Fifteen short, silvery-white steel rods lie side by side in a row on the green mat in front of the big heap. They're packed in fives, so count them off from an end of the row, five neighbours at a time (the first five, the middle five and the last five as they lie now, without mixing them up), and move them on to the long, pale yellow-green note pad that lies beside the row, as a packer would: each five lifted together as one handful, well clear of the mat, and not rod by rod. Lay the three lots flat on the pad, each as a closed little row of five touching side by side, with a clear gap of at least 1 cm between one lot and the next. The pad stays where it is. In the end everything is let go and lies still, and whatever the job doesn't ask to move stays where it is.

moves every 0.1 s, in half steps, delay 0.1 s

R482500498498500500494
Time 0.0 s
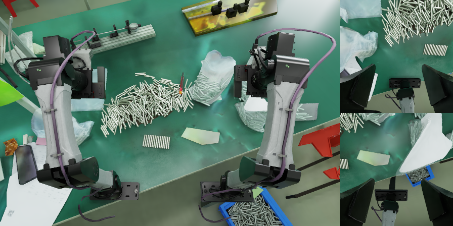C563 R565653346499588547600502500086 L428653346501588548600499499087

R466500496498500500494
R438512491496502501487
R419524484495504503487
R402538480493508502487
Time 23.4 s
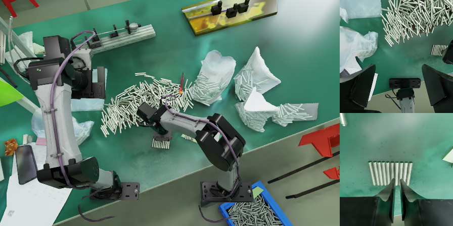C563 R489724330503597522600498492002 L428653346501588547600499499087

R471490509508504508500
R473488510508504508500
R473486510508502508500
R473486510510502509500
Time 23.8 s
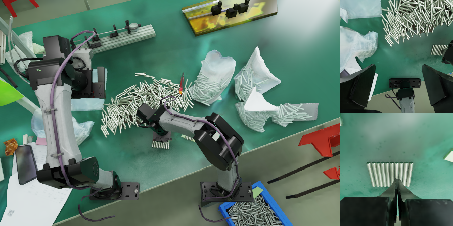C563 R489724329504597522600498492000 L428653346501588547600499499087

R473484510510502509500
R477484511508502508500
R483486510507502506500
R489488510505502505500
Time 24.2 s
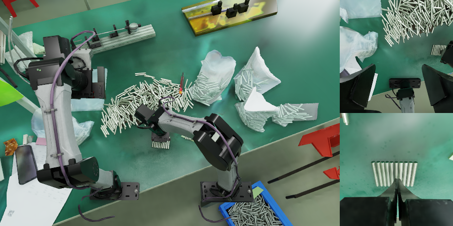C563 R486724330501597525600501491000 L428653346501588547600499499087

R495492505
R498494501
R500494500
R500494500
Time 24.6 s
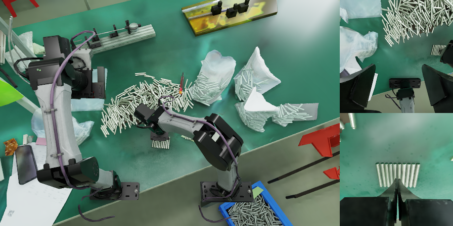C563 R486723331501597526600502490000 L428653346501588547600499499087

R500494500
R500494500
R500494500
R500494500
R500494500
R500496500
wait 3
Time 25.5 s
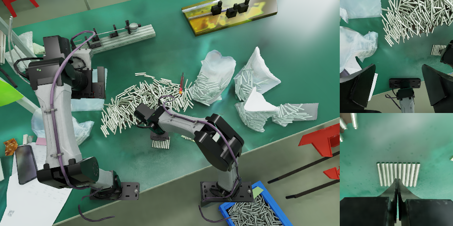C563 R485723331500596526599502490000 L428653346501588547600499499087

hold
R498502500
R497506503
R498510501499500498500
R498514500497500495500
R500518500497500495500
R503524497496500493500
R511542490491500487500
R517556488487500484500
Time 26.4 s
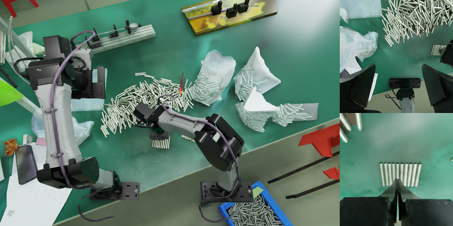C563 R485723331500596526599503490000 L428653346501588547600499499087

R516554487489500485500
R513542489493500488500
R510530492494500492527
R510528492494500492527
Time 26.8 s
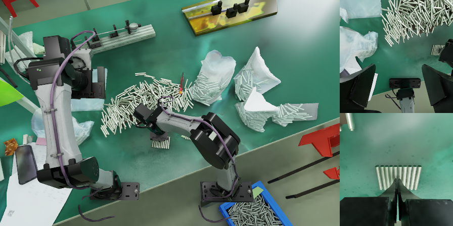C563 R485725331502597525600500490017 L428653346501588547600499499087

R510528492494500492519
R510528492494500492500
R508526494496500493500
R508524494496500493500
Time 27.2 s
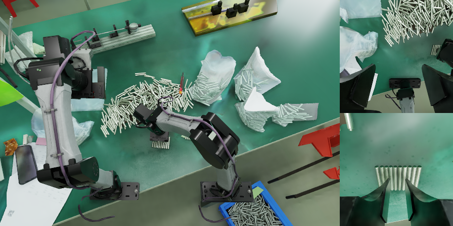C563 R485726331503597524600500490027 L428653346501588547600499499087

R502500499500500500500
R495478503505500505500
R493468504506500508500
R492460506508500510500
R490458506510500511500
R490458508510500511500
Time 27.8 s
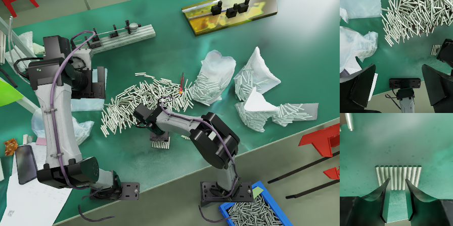C563 R485725331502597525600501490027 L428653346501588547600499499087

R474470504505498505523
R456482502500498500523
R452494502500498500515
R470516495
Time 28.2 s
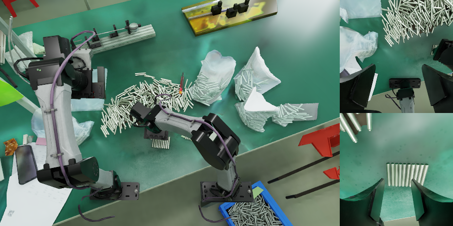C563 R478721333497596528600505493049 L428653346501588547600499499087

R501520488496504493500
R508510494497504495500
R507502496
R507500496
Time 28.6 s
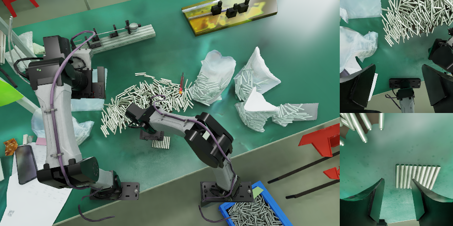C563 R477724332499596527600504493050 L428653346501588547600499499087

R507500496
R507500496
R507500496
R507500496
R507500496
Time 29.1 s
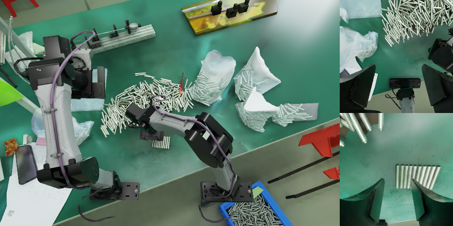C563 R477724332499596527600503492050 L428653346501588547600499499087

R505500495
R505500497
hold
hold
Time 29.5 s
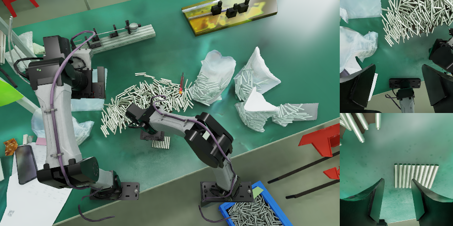C563 R478724332500596526600502491050 L428653346501588547600499499087

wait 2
R504492499500500500494
R508484500500500500494
R521482499502500500487
R531478499503500503487
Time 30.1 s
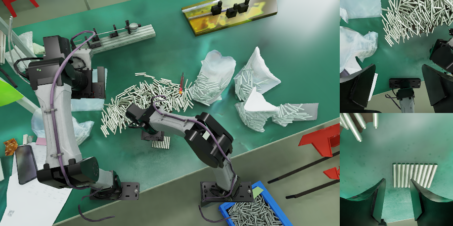C563 R478724331501597526600501491041 L428653346501588547600499499087

R537484501503500505487
R534488504505500505487
R520494511505500505487
R509498515503500505487
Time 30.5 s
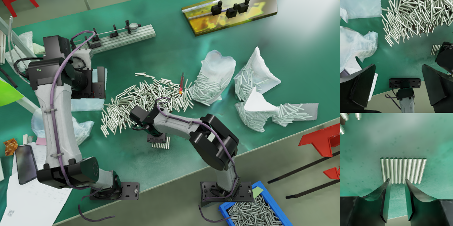C563 R484724328504597524600498491021 L428653346501588547600499499087

R500494518504498507488
R495492519504498507490
R495492519506498508493
R495492519506500508495
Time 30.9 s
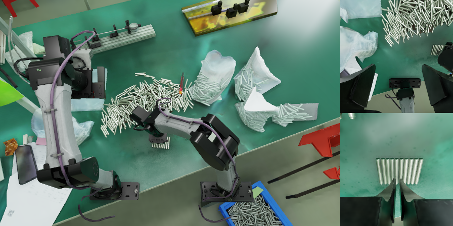C563 R485724328504597524600498492002 L428653346501588547600499499087

R496492517506500508500
R496492517504500507500
R496492516504500507500
R497492512502500507500
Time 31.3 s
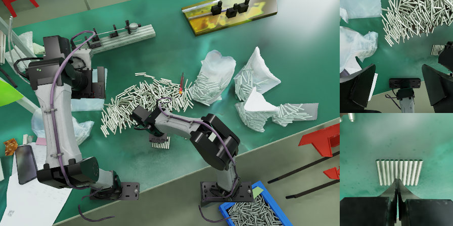C563 R485724329503597525600499491000 L428653346501588547600499499087

R497492505
R496494499
R497498497
R499502496
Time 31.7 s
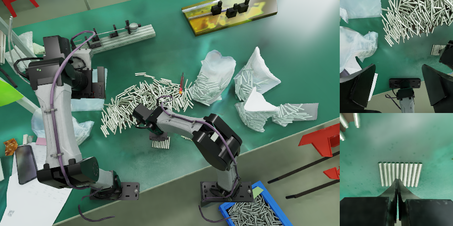C563 R485723331501596526600501492000 L428653346501588547600499499087

R499502496
R499502496
R499500496
hold
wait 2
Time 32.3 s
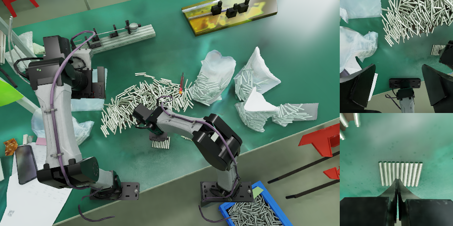C563 R484723330500597526600502492000 L428653346501588547600499499087

hold
R502504499
R503508497499500498500
R505514497499500496500
R503516497497500495500
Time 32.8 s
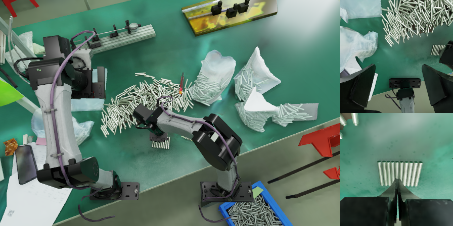C563 R485724330501597525600501492000 L428653346501588547600499499087

R508528494496500491500
R513540491493500488500
R513540491493500488500
R512538493493500488500
R510532494494500490500
R507526496496500493500
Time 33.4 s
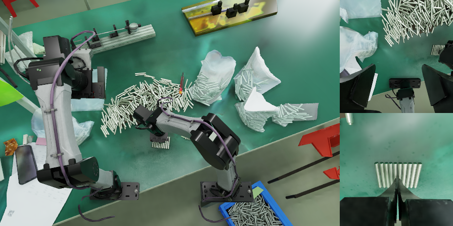C563 R485725329502597524600499492000 L428653346501588547600499499087

R505526495496500493500
R505526495496500493500
R505522497498500493500
R505522497498500493500
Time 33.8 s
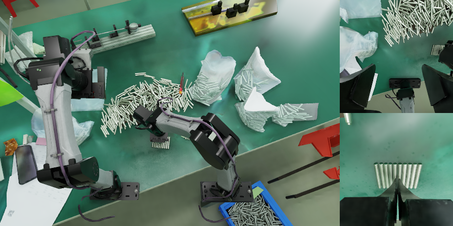C563 R485726329503597524600499492000 L428653346501588547600499499087

R505522497498500493500
R507520498498500493500
R507522498498500493500
R507520498498500493500
R507520498498500493500
R507522498498500493500
R507522498498500493500
R507520498498500493500
R507522498498500493527
R507522498498500493527
R509522498498500493521
R509522496496502493500
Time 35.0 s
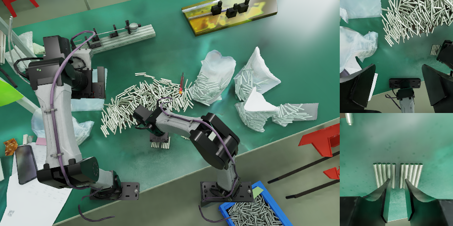C563 R485726330502597524600499492026 L428653346501588547600499499087

R511522497496502493500
R509522496498502493500
R507522496498500493500
R507522496498500493500
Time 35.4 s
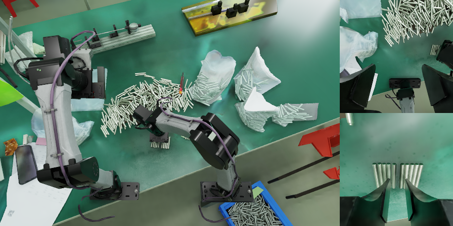C563 R485726330502597524600500492027 L428653346501588547600499499087

R509522496496502493500
R509522496496502493500
R510522494498502493500
R507522496498500493500
R507522496498500493500
R509522496498502493500
R509522496496502493500
R509522496496502493500
R509522496498500493500
R508522494498500493500
R507522496498500493500
R510522494496502493500
R504502501500502498500
R497482505505502503500
R494470507506500508500
R492462508510500511500
R491460510510502511500
R490458508510500511500
R473466510507500506523
R458474510503500503523
R453484515505502503515
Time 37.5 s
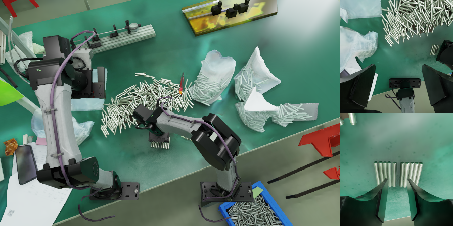C563 R483724331500597525600502492049 L428653346501588547600499499087

R459500506
R481504495
R486494499
R487484503
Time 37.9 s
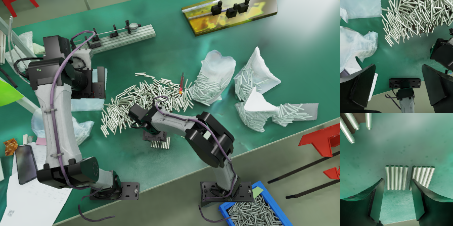C563 R480726331501597525600501492050 L428653346501588547600499499087

R487484503
R487484503
R491486502
R498490501
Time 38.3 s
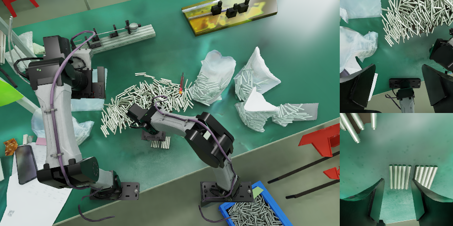C563 R478724332499597526600503492050 L428653346501588547600499499087

R504496501
R506496501
R504498501
hold
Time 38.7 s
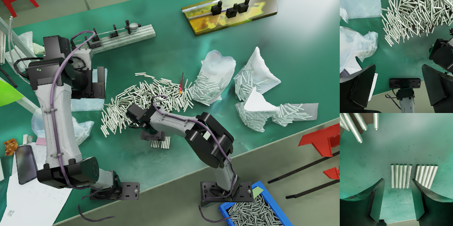C563 R478724332500596527600502491050 L428653346501588547600499499087

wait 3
R500504500498500500500
R500508500
R502514499497500497500
R503522497495500495500
R505530495494500492500
R508534494494500492500
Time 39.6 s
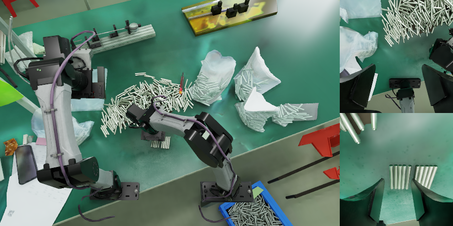C563 R479726331503597525600500491050 L428653346501588547600499499087

R508526494495500495500
R505516495
R505512497
R505512497
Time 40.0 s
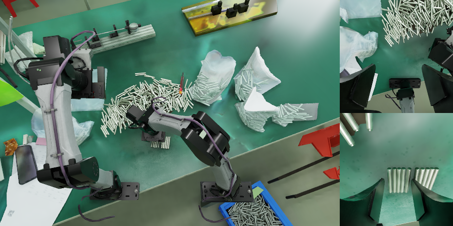C563 R479727331504597524600499491050 L428653346501588547600499499087

R505512497
R505512497
R505512497
R505512497
R505512497
R503512497
R503512497
R503510497
R503510497
R503510497497500497494
R503510497497500497494
R505510497497500497487
R509510496497500495487
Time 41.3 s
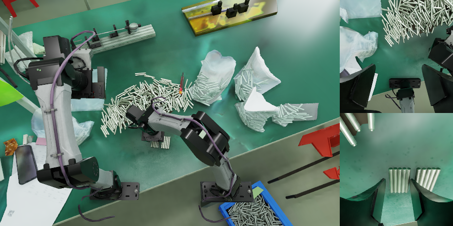C563 R478727331503597524600499491042 L428653346501588547600499499087

R509510496497500495487
R512510495497500495487
R512510495497500495494
R512510495497500495494
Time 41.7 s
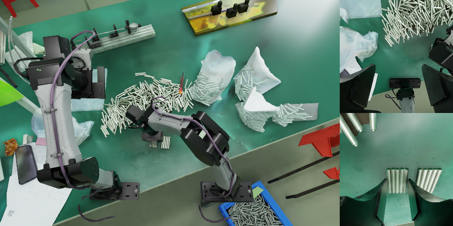C563 R478727331502597524600500491036 L428653346501588547600499499087

R512510495497500495494
R512510495497500495504
R506488500502500500500
R501468502505500505500
R497448505510500511500
R494426509513500516500
R491406510517500521500
R486386513520498526500
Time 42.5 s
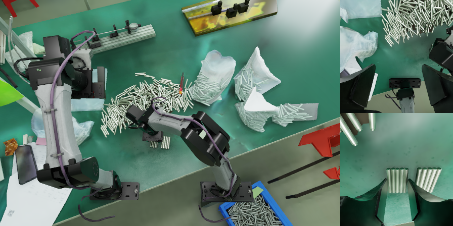C563 R478724332500597526600503491036 L428653346501588547600499499087

R521390515517500521500
R556404516513502514500
R601428517507504506500
R632444523506506501500
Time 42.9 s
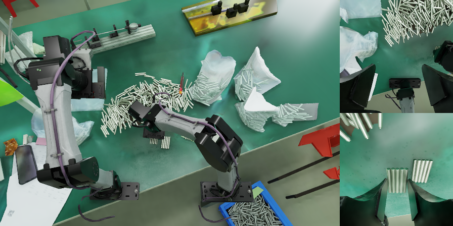C563 R486716333497596529599506489036 L428653346501588547600499499087

R643458521504504501500
R638464518504500501500
R630472516505498503500
R626482517505496505500
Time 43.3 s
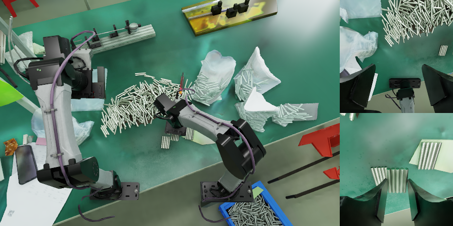C563 R512716335505596526598500482036 L428653346501588547600499499087

R611490517507494506500
R597496524511492507500
R567502527514490510500
R550506531517490513500
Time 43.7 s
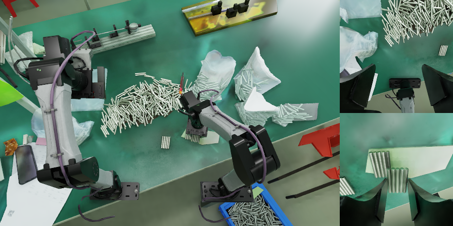C563 R530721334509597521598495479036 L428653346501588547600499499087

R523504532519490513500
R504500534521490514500
R489488534521492514500
R485480533521494514500
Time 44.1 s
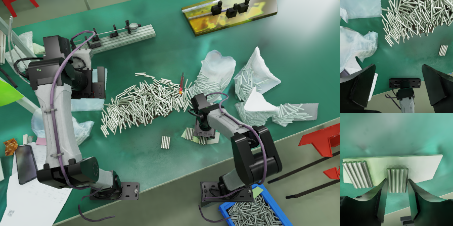C563 R535726335508597521598496482036 L428653346501588547600499499087

R486476532519496513500
R487476528517498513500
R488474524516498510500
R488474522516498510500
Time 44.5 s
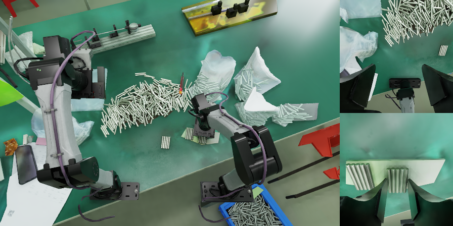C563 R534725336507597524598498483036 L428653346501588547600499499087

R491476520514498510500
R492480517511498507500
R496490509505500503500
R497498503
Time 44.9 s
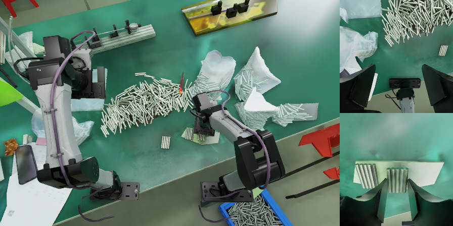C563 R533723338503596529599502483036 L428653346501588547600499499087

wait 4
R496502501
R490506500496500499500
R492512498494500499500
R495518497492500498500
R498526493489500495500
R498532491487500495500
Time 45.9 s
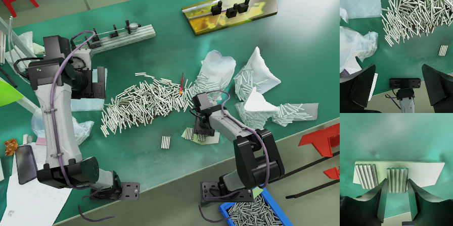C563 R533724338504596527599501483036 L428653346501588547600499499087

R498526493489500495500
R495516497492500498500
R494510499
R494510499
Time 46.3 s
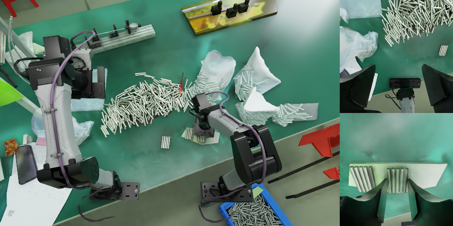C563 R534726337505597524599499483036 L428653346501588547600499499087

R494510499
R496510499
R496510499
R497510497
R496510499
R496510499
